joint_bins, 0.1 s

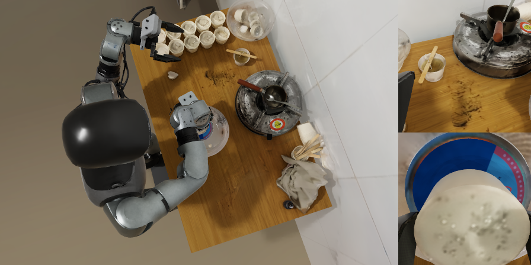R joints -86 7 77 21 -4 75 70, 219 71 85, 0 -1 -100, 98 21 -1, 60. L joints -6 24 65 -38 -5 58 -83, 218 282 237, 89 -36 -28, -36 -93 3, 82. Camera 176 -114 1044, 4 17 -99, 96 -27 -1

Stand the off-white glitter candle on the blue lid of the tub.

129 129 128 131 128 126 127 155 128 128 128 128 128 128 128 255
